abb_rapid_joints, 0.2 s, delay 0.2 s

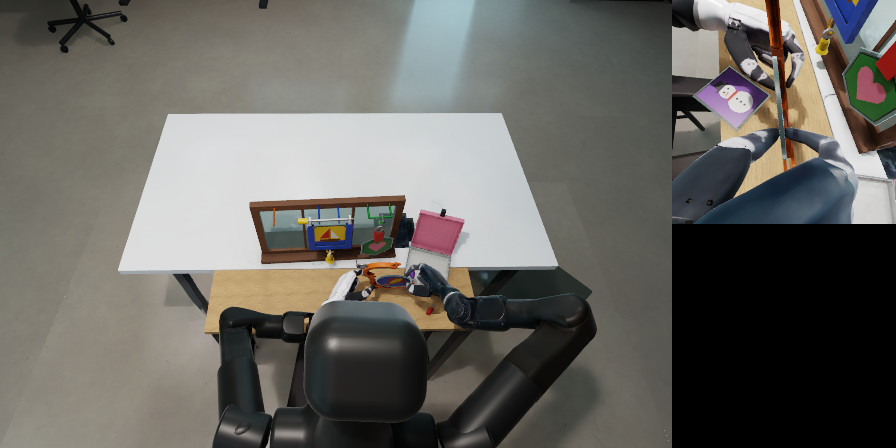R joints -88 -63 115 -32 70 10 -49, 429 -150 165, 16 73 -66, 99 -12 11, 3, tips 1 96 165, 2 126 177, -12 97 120, -32 101 120, -51 103 118. L joints -55 25 -83 -12 -49 18 64, 441 -69 112, 14 -94 -30, 99 11 12, 12, tips -13 114 154, -13 153 160, 5 116 106, 20 117 104, 41 119 104. Camera -81 41 1200, 56 1 -83, 3 -100 1
T_ROB_R: MoveAbsJ [-88.4,-62.7,115.1,-31.5,69.6,10.1,-49.4], vmax, fine, tool0;
T_ROB_R: g_MoveTo 2.9;
T_ROB_R: Set_thumb [0.7,95.7,165.4];
T_ROB_R: Set_index [1.5,125.6,177.3];
T_ROB_R: Set_middle [-12.0,96.7,120.1];
T_ROB_R: Set_ring [-32.1,100.8,119.7];
T_ROB_R: Set_little [-50.6,103.1,118.4];
T_ROB_L: MoveAbsJ [-54.7,25.0,-83.1,-11.8,-49.4,18.1,64.1], vmax, fine, tool0;
T_ROB_L: g_MoveTo 12.3;
T_ROB_L: Set_thumb [-12.8,113.5,154.1];
T_ROB_L: Set_index [-13.1,153.5,159.9];
T_ROB_L: Set_middle [4.8,115.9,106.4];
T_ROB_L: Set_ring [20.2,116.6,103.6];
T_ROB_L: Set_little [41.1,119.2,104.4];

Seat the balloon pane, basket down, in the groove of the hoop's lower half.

T_ROB_R: MoveAbsJ [-89.3,-64.0,115.4,-31.9,69.0,9.9,-48.4], vmax, fine, tool0;
T_ROB_R: g_MoveTo 0.0;
T_ROB_R: Set_thumb [0.7,95.6,165.4];
T_ROB_R: Set_index [1.5,125.5,177.2];
T_ROB_L: MoveAbsJ [-54.5,24.9,-83.2,-11.8,-48.8,17.4,63.8], vmax, fine, tool0;
T_ROB_L: g_MoveTo 0.0;
T_ROB_L: Set_thumb [-13.0,112.8,154.4];
T_ROB_L: Set_index [-13.1,153.3,159.9];
T_ROB_L: Set_middle [4.7,115.9,106.2];
